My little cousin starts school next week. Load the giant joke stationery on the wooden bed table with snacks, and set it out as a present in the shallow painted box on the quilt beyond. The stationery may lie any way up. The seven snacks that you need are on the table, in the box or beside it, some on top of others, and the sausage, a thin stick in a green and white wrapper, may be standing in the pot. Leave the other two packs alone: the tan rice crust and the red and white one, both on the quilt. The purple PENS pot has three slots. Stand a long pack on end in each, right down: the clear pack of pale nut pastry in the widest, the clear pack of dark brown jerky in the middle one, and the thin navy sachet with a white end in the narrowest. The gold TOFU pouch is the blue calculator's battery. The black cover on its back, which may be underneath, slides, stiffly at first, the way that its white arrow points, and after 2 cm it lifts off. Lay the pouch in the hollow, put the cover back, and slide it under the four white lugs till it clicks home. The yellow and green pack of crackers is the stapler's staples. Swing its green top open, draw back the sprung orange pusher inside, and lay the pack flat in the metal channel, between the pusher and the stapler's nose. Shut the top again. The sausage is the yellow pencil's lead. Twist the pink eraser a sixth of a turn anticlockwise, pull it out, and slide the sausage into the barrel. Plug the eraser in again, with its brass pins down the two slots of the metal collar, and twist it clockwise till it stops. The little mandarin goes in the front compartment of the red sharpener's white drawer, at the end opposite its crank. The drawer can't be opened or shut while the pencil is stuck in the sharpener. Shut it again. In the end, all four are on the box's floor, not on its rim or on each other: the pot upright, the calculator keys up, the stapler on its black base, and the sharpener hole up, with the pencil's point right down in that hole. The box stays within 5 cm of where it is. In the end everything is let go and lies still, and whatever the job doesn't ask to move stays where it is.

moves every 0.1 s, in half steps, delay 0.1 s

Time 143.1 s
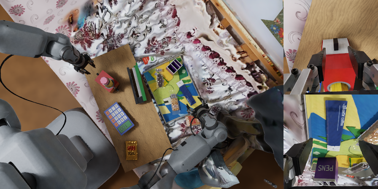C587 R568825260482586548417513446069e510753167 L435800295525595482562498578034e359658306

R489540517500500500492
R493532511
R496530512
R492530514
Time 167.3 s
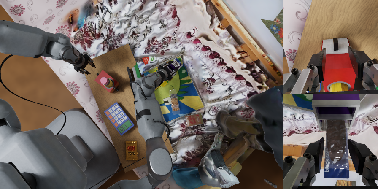C587 R544813308558564551432503574038e516723192 L435800295525595482562498578034e359658306

R503510501
R501512502
R501506502
Re499512496
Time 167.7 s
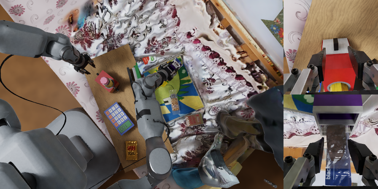C587 R545815308558564550433503574038e516724192 L435800295525595482562498578034e359658306

Re499510496
hold
R504500499
R504500499
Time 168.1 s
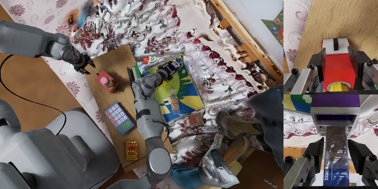C587 R544815309558564551432503574038e516726192 L435800295525595482562498578034e359658306

R504500499
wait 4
R502498499500500500516
R502498499500500500516
R500498500500500500513
hold
hold
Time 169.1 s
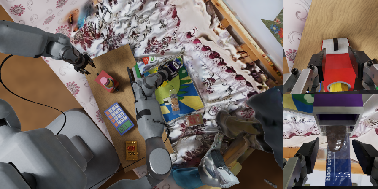C587 R545815308558564550433503574052e516726191 L435800295525595482562498578034e359658306

hold
hold
R478474480500500500510
R456452463500500500510
R451454454498490501507
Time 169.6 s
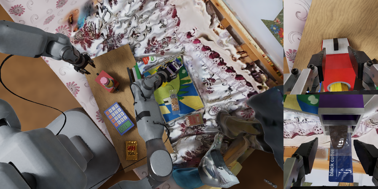C587 R543812305559564549434504575058e517724189 L435800295525595482562498578034e359658306

R457470448492482501500
R483486459494490500500e521492458
R494504462492484501500e519494453
R501522444485474501500
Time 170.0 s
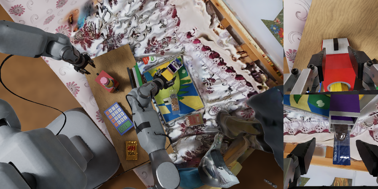C587 R537807296554566552427506568062e523719180 L435800295525595482562498578034e359658306

R511518453487482500500
R507514457489480500500
R502518448487472500500
R514516450489484500500
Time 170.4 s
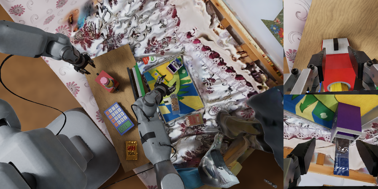C587 R538811286544572554416511554062e527715170 L435800295525595482562498578034e359658306

R507514455489480500500
R503518445487470500500
R515516450491484499500e509488454
R511516453491482499500e505492456
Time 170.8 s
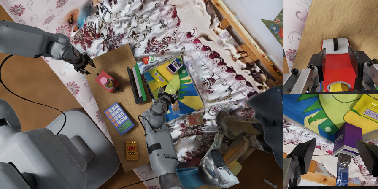C587 R540814276536576554409515539062e530710160 L435800295525595482562498578034e359658306

R500522447490470502500
R512518451492482501500
R512516453493480498500
R505518445491470499500
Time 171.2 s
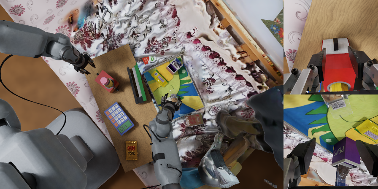C587 R541818267526579555404516522062e531708151 L435800295525595482562498578034e359658306

R515518448491482499500
R513514459494482500500
R508514459496478500500
R520516450495482498500
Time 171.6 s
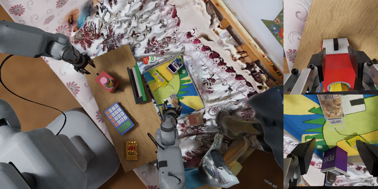C587 R542821258517582555402517504062e531704146 L435800295525595482562498578034e359658306

R509510471496490500500
R509508478498492501500
R504508477498488501500e498502482
R511510472497490499500
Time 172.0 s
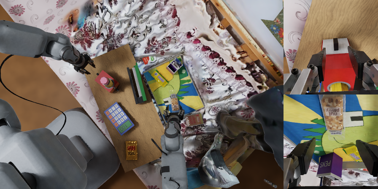C587 R543823252511583555402517494062e531702142 L435800295525595482562498578034e359658306

R506508481498492501500
R503508484498494501500
R507506485497494499500
R506504487499494498500
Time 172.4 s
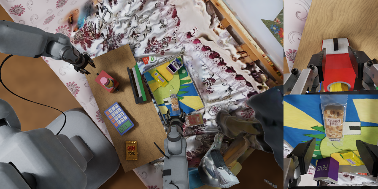C587 R544824248508584554402517488062e531702139 L435800295525595482562498578034e359658306

R506504487500494500500
R505506485498494501500
R507504491
R505500496
